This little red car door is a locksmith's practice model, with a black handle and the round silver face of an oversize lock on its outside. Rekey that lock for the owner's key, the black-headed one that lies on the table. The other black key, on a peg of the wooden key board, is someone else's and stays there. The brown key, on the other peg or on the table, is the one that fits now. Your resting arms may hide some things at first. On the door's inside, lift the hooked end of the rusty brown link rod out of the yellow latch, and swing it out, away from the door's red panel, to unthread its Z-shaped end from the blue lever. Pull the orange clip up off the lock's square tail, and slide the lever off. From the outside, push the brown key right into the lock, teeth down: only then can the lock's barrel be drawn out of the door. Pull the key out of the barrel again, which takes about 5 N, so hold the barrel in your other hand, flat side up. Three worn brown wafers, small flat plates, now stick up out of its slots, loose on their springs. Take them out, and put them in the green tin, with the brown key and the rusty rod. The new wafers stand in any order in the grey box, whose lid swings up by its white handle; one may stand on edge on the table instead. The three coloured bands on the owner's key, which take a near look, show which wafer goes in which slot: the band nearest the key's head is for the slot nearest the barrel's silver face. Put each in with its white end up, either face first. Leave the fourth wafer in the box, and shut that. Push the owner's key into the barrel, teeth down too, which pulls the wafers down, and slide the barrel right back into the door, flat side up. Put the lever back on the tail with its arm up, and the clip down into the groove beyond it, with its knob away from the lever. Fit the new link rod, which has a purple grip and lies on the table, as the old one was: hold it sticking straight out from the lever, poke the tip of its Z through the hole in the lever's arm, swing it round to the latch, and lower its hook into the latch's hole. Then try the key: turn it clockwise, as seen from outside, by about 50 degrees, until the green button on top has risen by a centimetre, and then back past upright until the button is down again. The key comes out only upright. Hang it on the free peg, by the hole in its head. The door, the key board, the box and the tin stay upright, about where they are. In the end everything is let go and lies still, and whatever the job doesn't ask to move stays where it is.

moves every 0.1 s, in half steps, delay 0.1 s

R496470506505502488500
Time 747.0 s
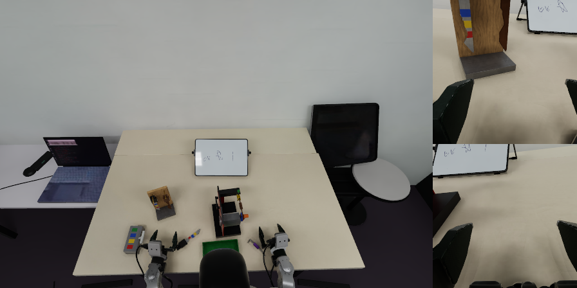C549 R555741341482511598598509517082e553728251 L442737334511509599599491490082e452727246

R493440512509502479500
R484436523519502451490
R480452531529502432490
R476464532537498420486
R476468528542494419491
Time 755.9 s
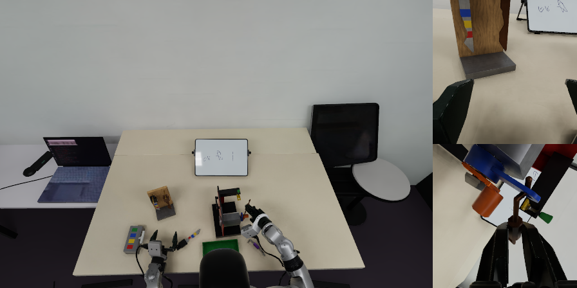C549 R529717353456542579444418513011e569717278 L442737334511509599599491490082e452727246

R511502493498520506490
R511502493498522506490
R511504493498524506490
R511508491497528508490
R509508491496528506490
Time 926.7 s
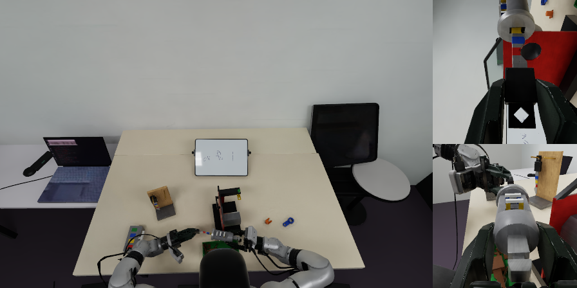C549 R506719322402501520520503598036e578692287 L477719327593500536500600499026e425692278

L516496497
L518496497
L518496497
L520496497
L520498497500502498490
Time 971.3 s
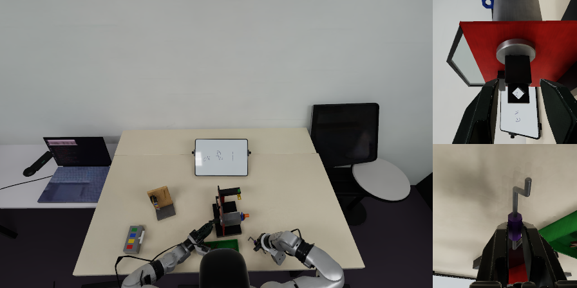C549 R538742322467592523431493428011e581682282 L493727336576498565500600502035e430705279

R407412478483506571490 L533456430539554521487
R403420479483506569490 L549458431542560531491
R409428480486506563490 L555466434540558535500
R421438483488504555490 L552482445532546532500
R433444483489504549490 L543494457524536528500
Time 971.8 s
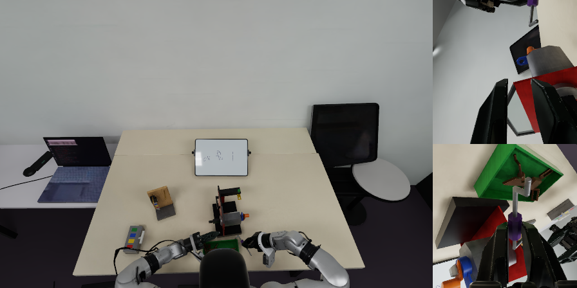C549 R521727317430570515440454434011e581678279 L501717324595499532490594533021e427698281

R458460491494502532490 L526502476511520517500
R478476497497502518490 L511504487503508508500
R490488499498500506490 L502506494
R494492500 L500504498
R496494500 L498504502
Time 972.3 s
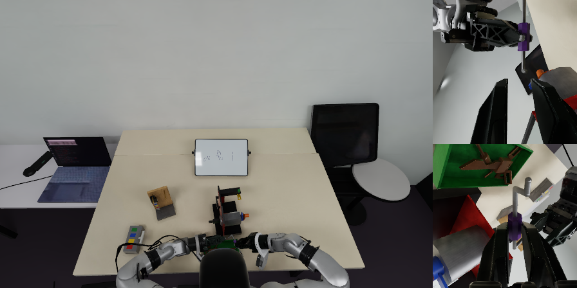C549 R515721315420559513447442437011e581679279 L506716319598506520486589543021e428696283

R498494500 L498504500
R498496500 L498504502
L498504502
hold
hold
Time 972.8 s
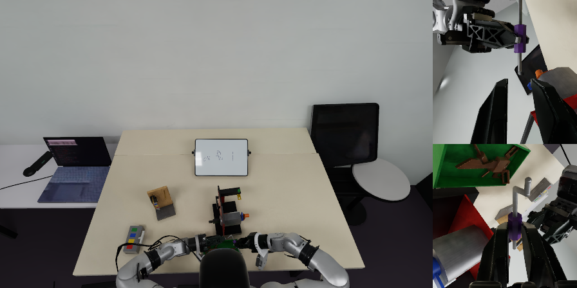C549 R514721315420558513448442437011e581679279 L505716319598507520485589542021e428696283

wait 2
L512500503
L524502504
L534504506
L536502508500498498500
L535502510
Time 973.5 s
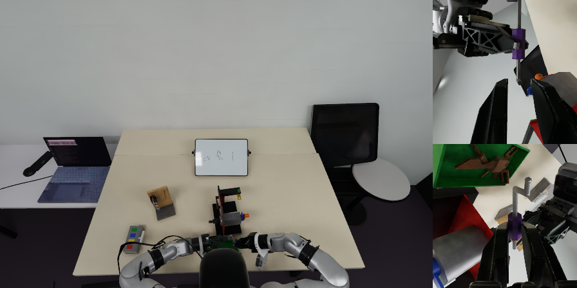C549 R514721315419558513448442437011e581679279 L509717320598506521485590541021e430698285

L536502508
L524500506
L510498503
L502498502502500502480
L504496500502502500480
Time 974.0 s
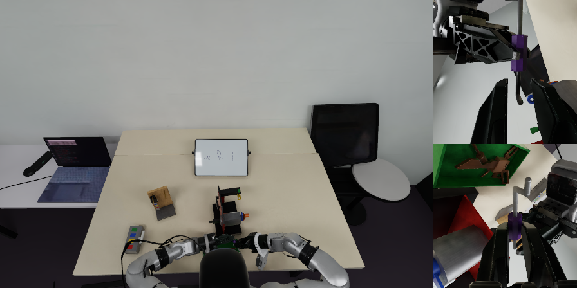C549 R514721315419558513448442438011e581679279 L514718321597506522485590541015e433701288

L502496500502502500492
hold
hold
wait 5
R500500500500500500518
R500500500500500500518
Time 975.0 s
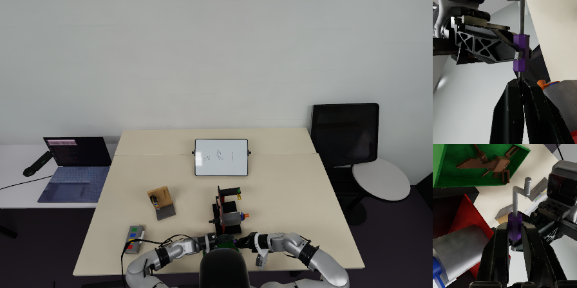C549 R515721315420558513448442438012e581679279 L514717321598506521485590541004e433701288

R500500500500500500514
hold
hold
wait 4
R498500500495494510500 L502498500505504492497
R498500500489490519500 L502498500509508483497
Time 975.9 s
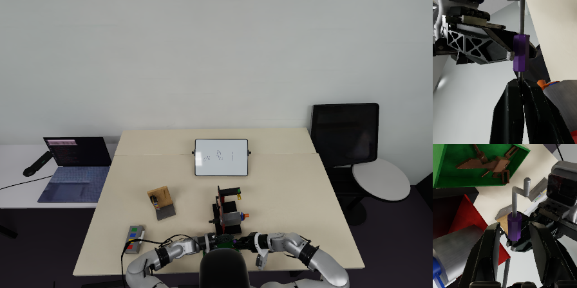C549 R514720315419557512449441438028e581679280 L514717321598505521486590542004e433701288

R500502500486486523500 L500502500513512479497
R502504498484486523500 L498506498513512479497
R500504498482484525500 L496504498513512479497
R500506498482484525500 L496504498511512479497
R502506498482484523500 L496504500513512479497
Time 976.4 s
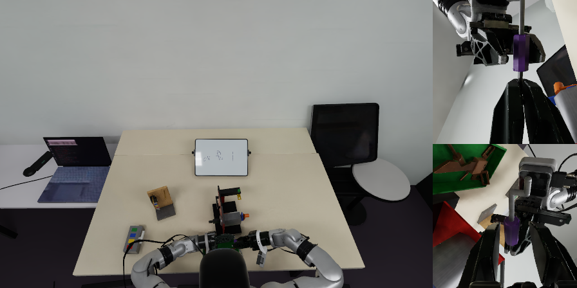C549 R513720315409541497469426440028e580685283 L515716321599487511505586551004e436705289

R502504498484484523500 L498504500513512479497
R502502498489490515500 L498506500509508487497
R502502500496496506500 L496506500502504494497
L496504500
hold
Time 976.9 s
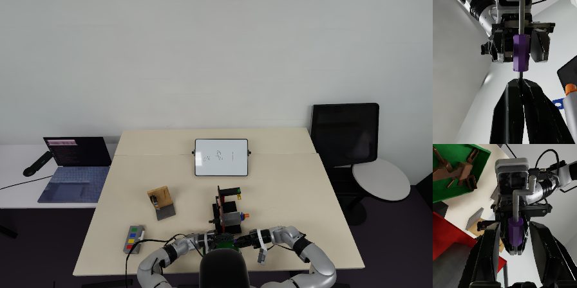C549 R513721315405529488482418445028e579690286 L515716321597476504518581556004e440708291

hold
hold
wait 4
R500500500500498500472
R500500500500500500472
R500500500500500500485
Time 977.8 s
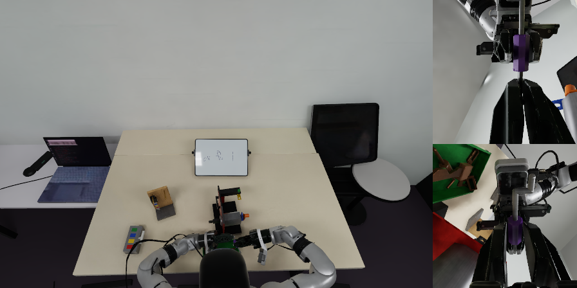C549 R513721315405529487482418445013e579690287 L514717321597476503518581556004e440708291

R500500500500500500490
R500500500500500500490
R500500500500500500490
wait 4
L500500500500500500514
L500500500500500500513
L500500500500500500510
hold
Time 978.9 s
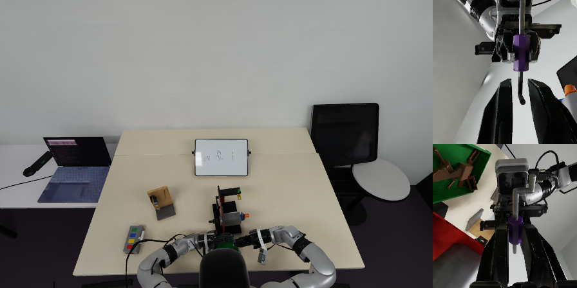C549 R513721315405529487482419445011e579689286 L514717321597476504518581556015e439708291

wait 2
R524492504498502500490 L470508500
R546486507498504498490 L440516498
R561480524487528487490 L431516507482488507500
R560478538478552476490 L441510514461476511500
R559474554468572470490 L462492524437466508500
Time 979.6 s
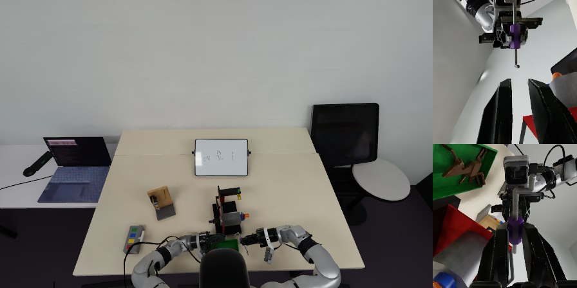C549 R521719318406535496472418450011e580685284 L505720321597479510513585551015e435706287

R554478562464578470490 L476482528425460505500
R553484572462582469490 L480478531418460500505
R555488576462582469490 L478478531414460498505
R555496578462584467490 L474478530412464492505
R555500580462586467490 L470480528412466490500
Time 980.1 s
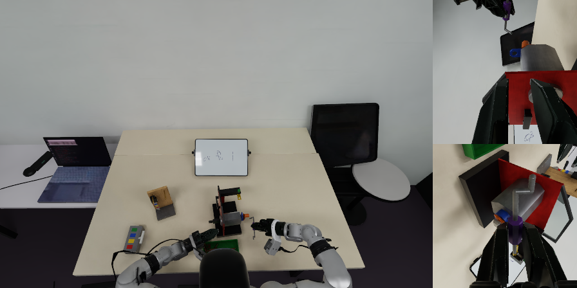C549 R534716332429562534434425498011e581676278 L498717328589500545501600499020e427698280

R549508577460588467490 L466484528411470488500
R543514571460588467490 L466484526409474486500
R538516559462584467490 L466490526407480484500e492472493
R535516548466578468490 L464494524407484482500e498478500
R530518536470572470490e457530577 L466494522419490485500
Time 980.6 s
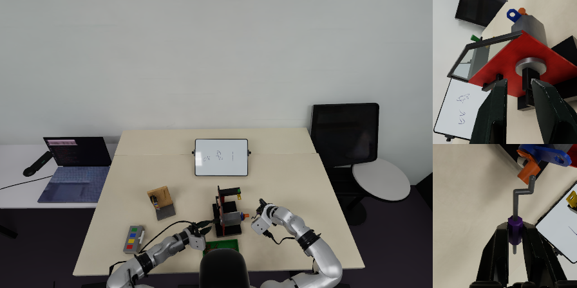C549 R541717348474586543434451557011e578679287 L491716333580528553515576437021e425690278

R526516530474568468490e447522575 L468498522429494487500
R513508519484556477490 L471504520435498490500
R501498508491542481490 L473508518435502490500
R490502493497524490490 L475508516442504492500
R477496490500510494490e483480515 L477510514450504495500
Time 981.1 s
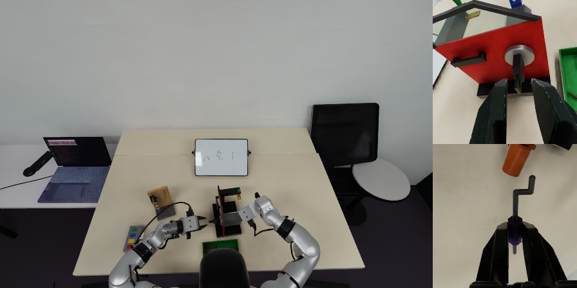C549 R541721351504595531455474586011e569683301 L487717336583545532519531407021e426689282

R482492495e492474505 L483518513452508497500
R490496499 L491522513452510497500
R504502500 L511528515466506498500
R502496506 L527530516482500501500
R502492506 L521520509
